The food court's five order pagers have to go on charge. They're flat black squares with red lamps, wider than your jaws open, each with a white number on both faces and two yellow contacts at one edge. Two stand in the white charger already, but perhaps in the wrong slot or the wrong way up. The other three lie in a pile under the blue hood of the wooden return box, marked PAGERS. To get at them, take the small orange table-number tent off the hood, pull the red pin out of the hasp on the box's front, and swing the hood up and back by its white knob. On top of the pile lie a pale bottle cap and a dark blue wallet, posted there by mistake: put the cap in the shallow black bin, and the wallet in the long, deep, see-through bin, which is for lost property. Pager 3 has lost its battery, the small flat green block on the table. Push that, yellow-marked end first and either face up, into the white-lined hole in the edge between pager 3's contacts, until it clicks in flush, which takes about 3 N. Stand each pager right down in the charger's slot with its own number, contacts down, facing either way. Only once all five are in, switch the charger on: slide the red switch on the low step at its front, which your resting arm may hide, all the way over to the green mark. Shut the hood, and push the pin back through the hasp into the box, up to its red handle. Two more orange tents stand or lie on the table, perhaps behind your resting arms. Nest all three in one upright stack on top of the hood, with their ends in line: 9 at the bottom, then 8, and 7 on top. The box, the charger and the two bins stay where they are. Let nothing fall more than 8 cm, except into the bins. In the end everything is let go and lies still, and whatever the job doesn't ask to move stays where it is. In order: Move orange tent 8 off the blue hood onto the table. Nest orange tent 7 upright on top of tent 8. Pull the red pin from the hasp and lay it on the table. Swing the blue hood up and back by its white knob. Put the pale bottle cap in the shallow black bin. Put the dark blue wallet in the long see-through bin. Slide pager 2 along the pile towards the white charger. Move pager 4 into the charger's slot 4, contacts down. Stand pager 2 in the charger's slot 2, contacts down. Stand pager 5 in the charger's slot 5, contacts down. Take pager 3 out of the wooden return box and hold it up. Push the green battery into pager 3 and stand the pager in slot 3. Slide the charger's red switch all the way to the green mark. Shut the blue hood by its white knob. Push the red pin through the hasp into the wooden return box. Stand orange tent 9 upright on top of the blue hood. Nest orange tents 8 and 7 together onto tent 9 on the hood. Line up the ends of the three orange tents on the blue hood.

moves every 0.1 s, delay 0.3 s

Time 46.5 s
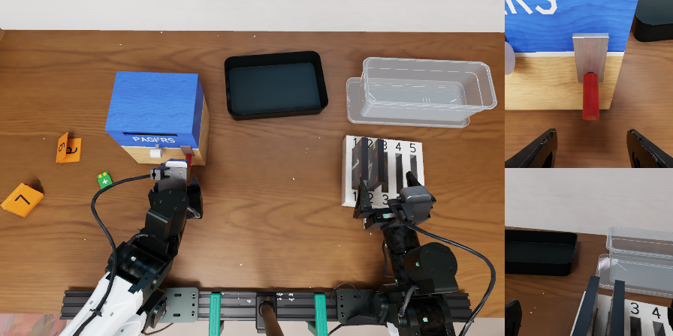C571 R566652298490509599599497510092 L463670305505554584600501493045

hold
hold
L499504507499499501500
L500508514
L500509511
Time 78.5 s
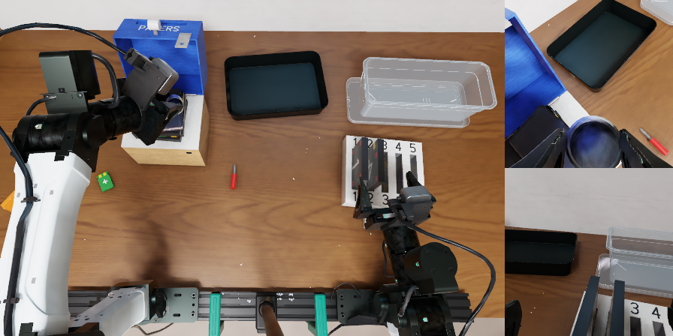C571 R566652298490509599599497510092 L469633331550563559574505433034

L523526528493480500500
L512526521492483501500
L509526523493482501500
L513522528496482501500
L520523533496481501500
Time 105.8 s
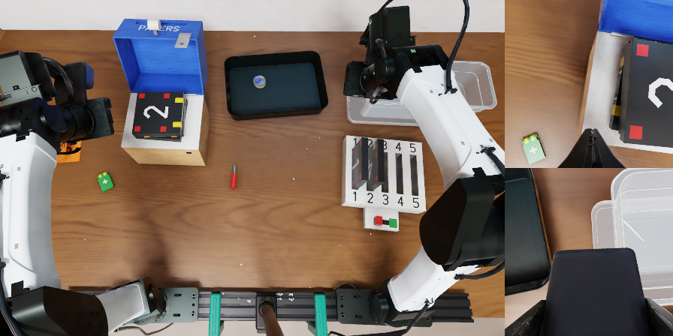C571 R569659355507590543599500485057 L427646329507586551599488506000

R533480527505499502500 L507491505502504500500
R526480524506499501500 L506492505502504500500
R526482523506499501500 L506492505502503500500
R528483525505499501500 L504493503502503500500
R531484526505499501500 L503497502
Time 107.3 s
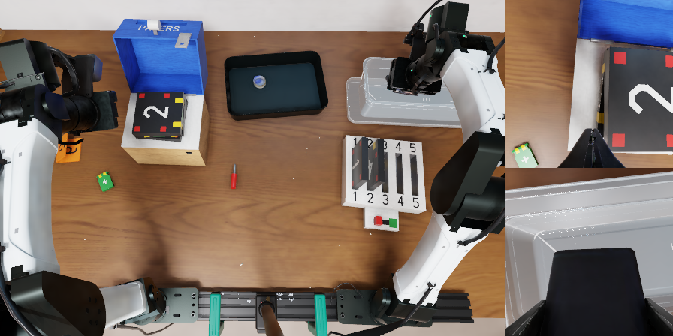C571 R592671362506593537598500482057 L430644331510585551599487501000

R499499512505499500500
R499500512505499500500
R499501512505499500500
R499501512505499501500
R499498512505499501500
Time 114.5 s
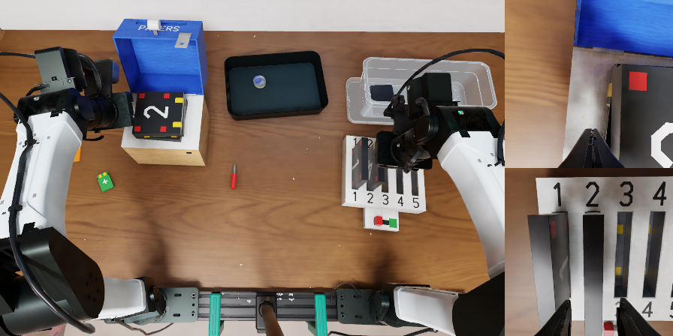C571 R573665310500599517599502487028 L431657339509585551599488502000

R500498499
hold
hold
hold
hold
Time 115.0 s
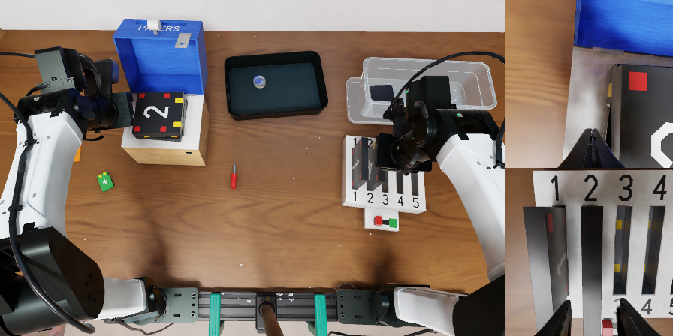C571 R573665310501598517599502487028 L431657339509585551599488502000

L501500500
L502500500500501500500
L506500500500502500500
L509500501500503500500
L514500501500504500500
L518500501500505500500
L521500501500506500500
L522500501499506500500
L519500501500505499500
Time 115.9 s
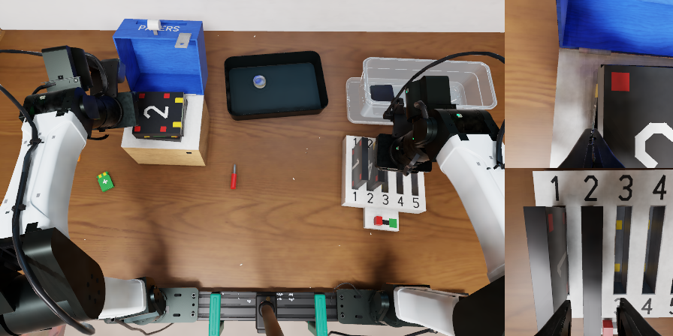C571 R573665309501599517599502487028 L435657339511585551599488498000

L516500500500505499500
L512500500500503499500
L510500500500503499500
L507500500
L504500499
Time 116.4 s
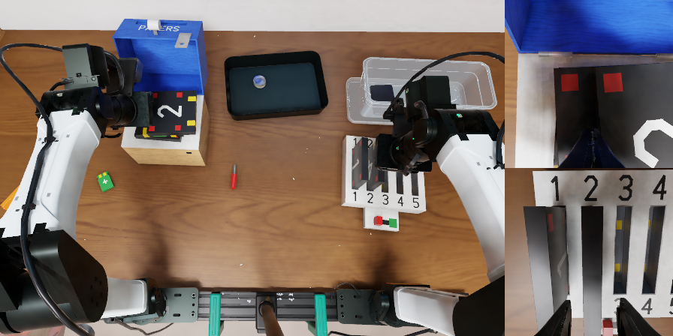C571 R573665309501599517599502487028 L442657340515585550599488491000

L503500499
L502500499
L498496497
L493493495
L489478487
L486463480
L485453485504501501500
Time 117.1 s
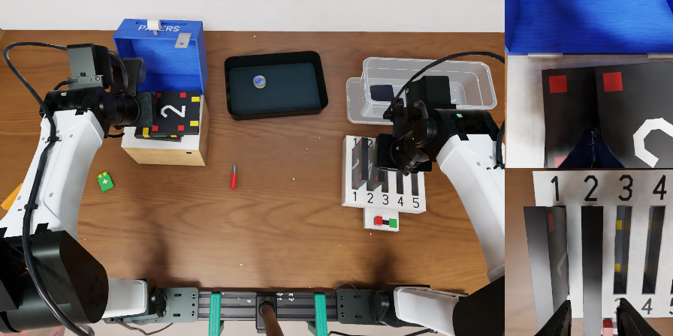C571 R573665309501599517599502487028 L444658339516586549599487490000

L487451494508501502500
L491466499506501501500
L493481500504501501500
L495487502503501501500
L495488502503501501500
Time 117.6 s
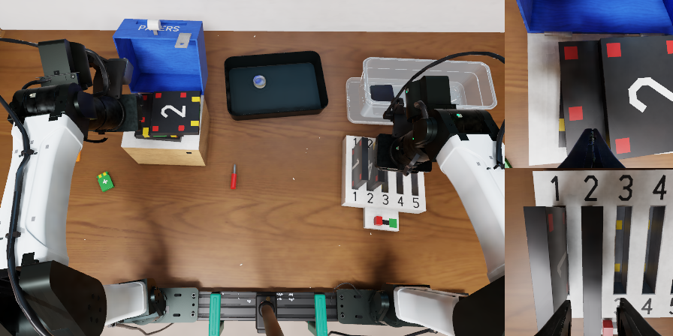C571 R573665309501599517599502487028 L440648332517587547599486490000

L495488502503500501500
L495488502503500501500
L496490502
L497492501
L499495500
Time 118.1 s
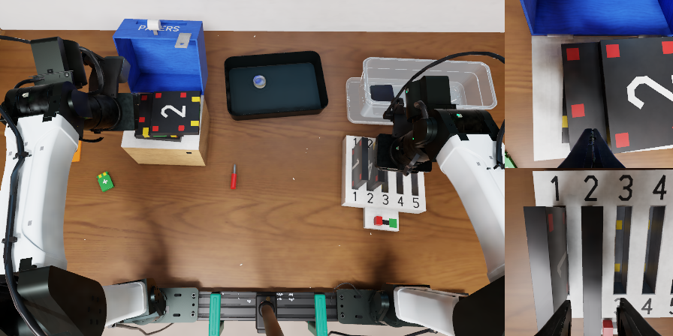C571 R573665309501599517599502487028 L439646332517586548599487490000

L500497500
hold
hold
hold
R500504503
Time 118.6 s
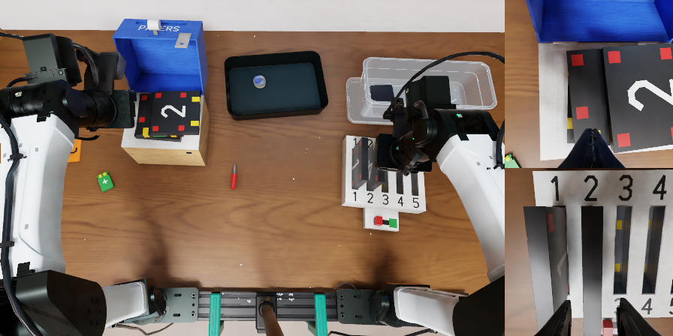C571 R573665309501599517599502487028 L439645332516585549599487489000

R499509506
R499515507
R500520504
R500522502497500500500
R500521501496500500500
R500518501496500500500
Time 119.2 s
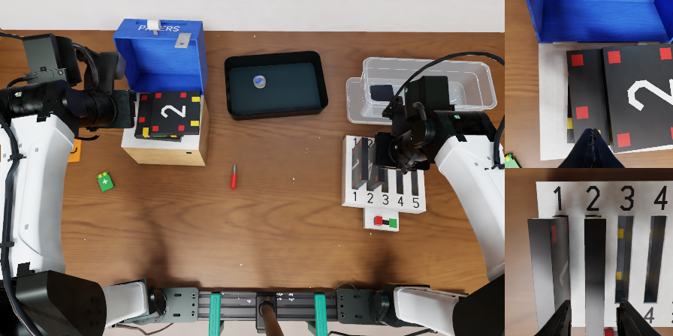C571 R572666312501598521599502487028 L439645332516585549599487489000

R500517501497500500500
R500517501497500500500
R501518500496500500500
R501517500496500500500
R501514500496500500500
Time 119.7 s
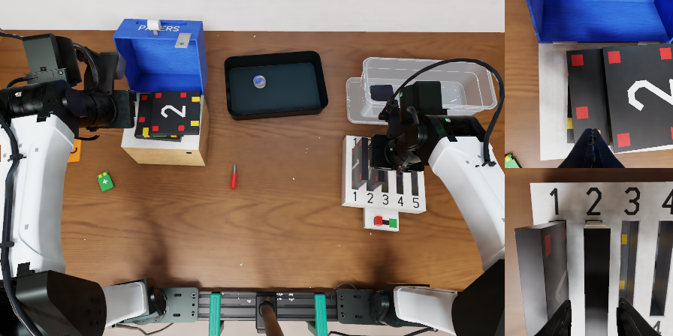C571 R572671313501598521599502487028 L439645332516585549599487489000

R501511500497500500500
R500509500
R500509499497500500500
R501509499497500500500
R501508500497500499500
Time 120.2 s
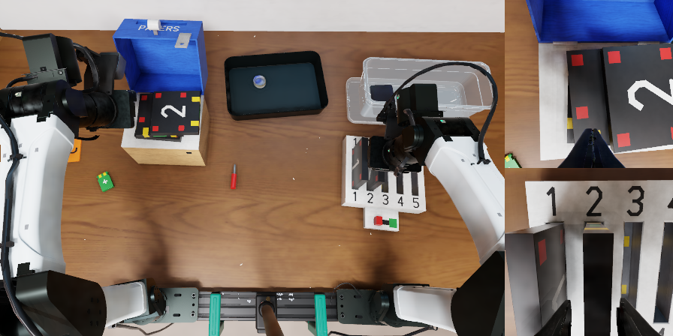C571 R572673313501598520599502487028 L439645332516585549599487489000

R500507500497500500491
R500504500498500500491
R500501501500500500484
R500499501500500499486
R500499501500500500489
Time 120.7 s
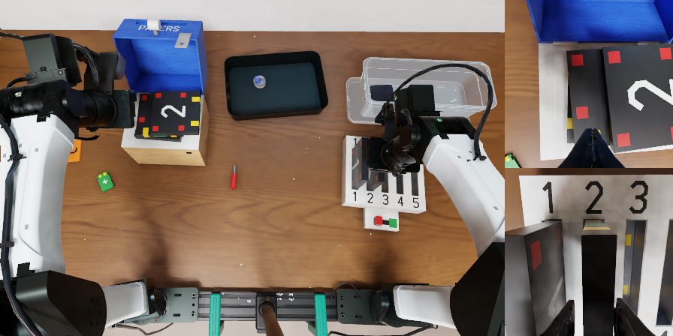C571 R572675312501598517599502487020 L439645332516585549599487489000

R500499501500500500494
R500499501500500500494
R500499501500500500494
hold
hold
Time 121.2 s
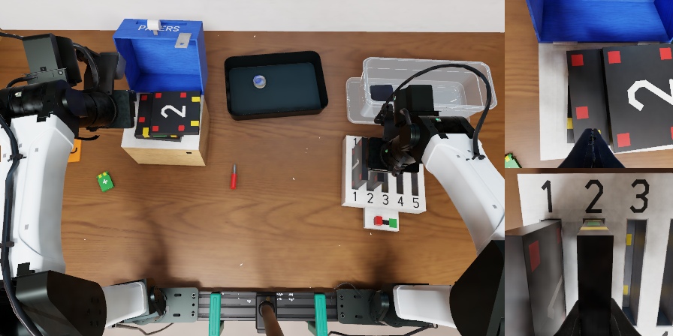C571 R572675312501598517599501487014 L439645332516585549599487489000

hold
R500496501 L503500499501502499540
R500492501 L505500499503505499540
R500484501 L513500497507511498537
R500475503 L520502494509517498516
R500467503 L526507490509521497507
R500463503503500500490 L530509489510524496500
R500456503504500500490 L531510489511526496500
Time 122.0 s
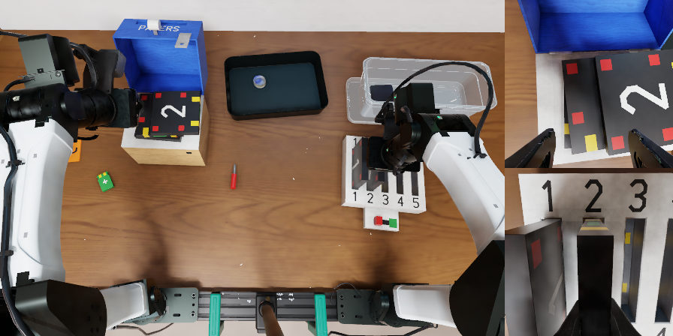C571 R572673312501599516599501487014 L441642333521581555598488482054

R500451502505500500490 L533509488511527496500
R499445504512500500490 L531509489511525496500
R499441504519499499490 L529508489510523497500
R498443500520499499490 L526508490508521497500
R493449499521493500490 L529508489509522497500
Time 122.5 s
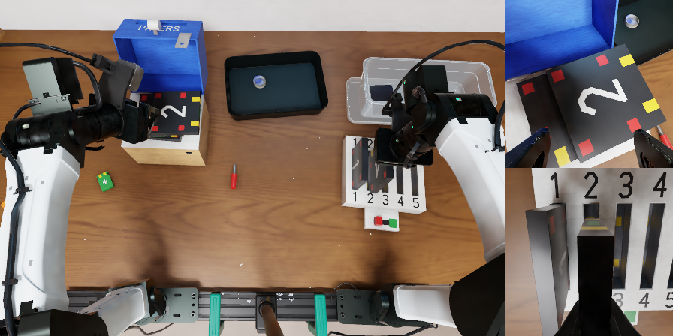C571 R572660311501599512599501487014 L451641330539570560588490454054

R489457500521488501490 L531508489511524496500
R484466500520483502490 L534508486512526496500
R481474497519479502490 L534507486512527496500
R478483493516477503490 L534507485513527496500
R476487492515475503490 L533506485514527495500
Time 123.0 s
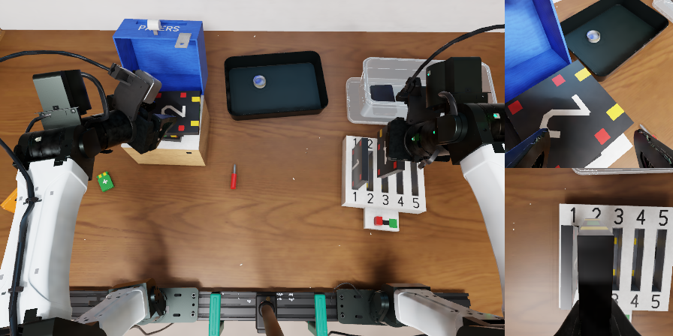C571 R570644312500593537600502495014 L460640328556560557574496433054

R475488493516475503490 L532507485513527495500
R474489492516474503490 L532507485513527495500
R475491491516474503490 L532509485513527495500
R475492492517474503490 L532512486512527495500
R475493492517474503490 L531513486512527495500
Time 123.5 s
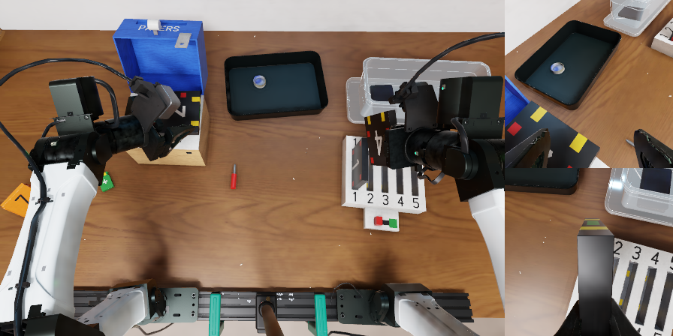C571 R563639312484583554597503524014 L473637324576546546547510412054

R475494491517474503490 L530512486513527495500
R475495491517474503490 L529509486514526494500
R476495491517474503490 L529505487515526494500
R477494491517474504490 L529501489516526494500
R477494490518474504490 L528500490517526494500
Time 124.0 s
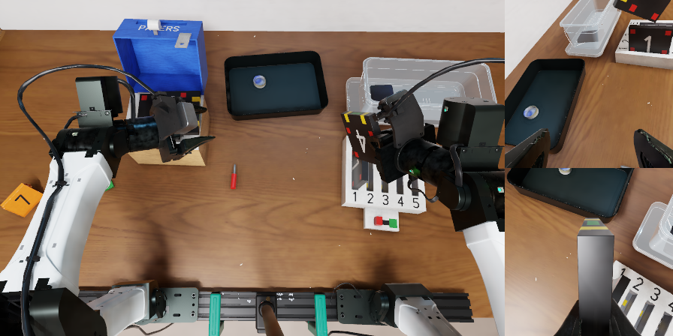C571 R554639312465570562586497552014 L484639319589536526518523405054

R476494489518474504490 L527500491518526494500
R475493488519474504490 L527500492519525493500
R476494489519474504490 L525500494520522493500
R477495488518474504490 L522501495518519493500
R477498487518474504490 L517503497513513494500
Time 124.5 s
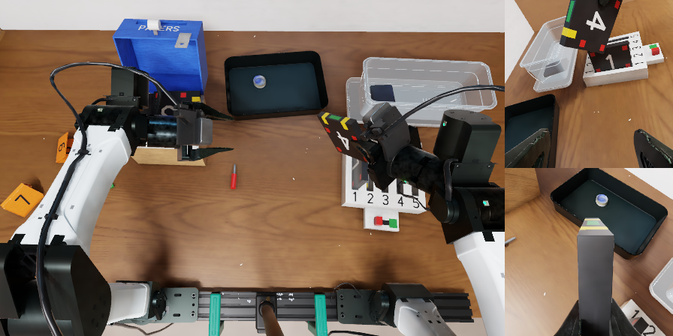C571 R547639312445556562568487572014 L495638314595530501490537408054

R476501487518474504490 L514506500509508495500
R477506487517474504490 L512507500504504496500
R478509487516475504490 L511508499499502497500
R483506487512480503490 L508510496494501498500
R484504487510482503490 L506511493492501498500
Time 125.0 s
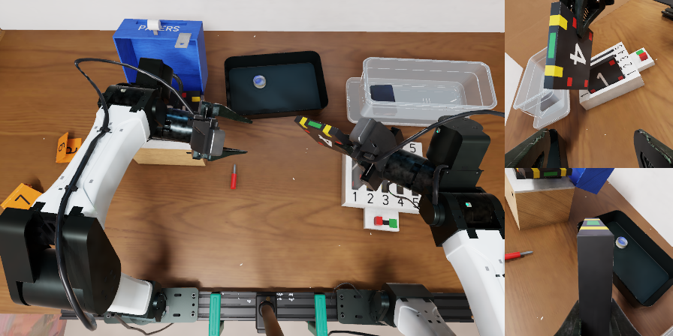C571 R540640311429543555548473583014 L501637314596527493479553418054

R486502488510484503490 L505510493493501498500
R487504489510485504490 L505510493494501498500
R487505488508485504490 L505510493494501499500
R489503488506488503490 L504508493494500499500
R489501488506488503490 L504508493494500499500
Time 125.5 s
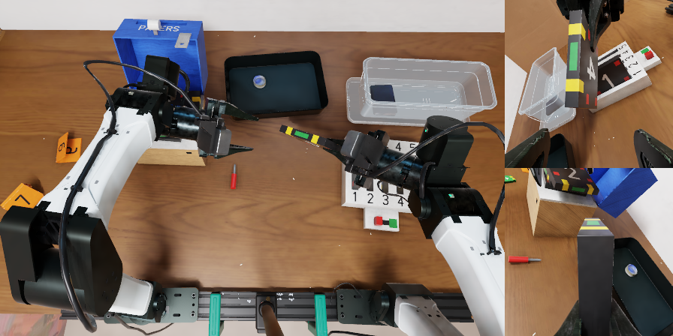C571 R535643311418535546532461586014 L503638314596527493479554418054

R489501488508488503490 L504508493494500499500
R488503488508487503490 L505509493494501499500
R490503488505489503490 L504509493494501499500
R493500489504492503490 L502509493495501499500
R495498489503494503490 L501509493495501499500
